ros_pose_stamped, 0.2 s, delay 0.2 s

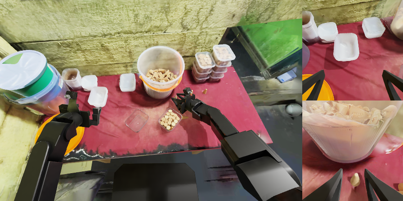R 593 -112 23, 71 60 -37, 64 -77 0, 38. L 471 287 145, 78 -11 -61, -14 -99 -1, 98. Base. Camera 218 24 654, 49 0 -87, -1 -100 0
right_pose: {position: {x: 0.5929, y: -0.1124, z: 0.0233}, orientation: {x: -0.779, y: -0.282, z: -0.526, w: 0.192}}
right_gripper: {position: 0.0380}
left_pose: {position: {x: 0.4715, y: 0.2871, z: 0.1453}, orientation: {x: 0.896, y: -0.065, z: 0.438, w: 0.028}}
left_gripper: {position: 0.0980}
base: {forward: 0.0000, left: 0.0000, turn_left: 0.000}

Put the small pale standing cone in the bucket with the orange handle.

right_pose: {position: {x: 0.5962, y: -0.1129, z: 0.0236}, orientation: {x: -0.779, y: -0.283, z: -0.525, w: 0.191}}
right_gripper: {position: 0.0220}
left_pose: {position: {x: 0.4715, y: 0.2870, z: 0.1455}, orientation: {x: 0.896, y: -0.065, z: 0.439, w: 0.028}}
left_gripper: {position: 0.1000}
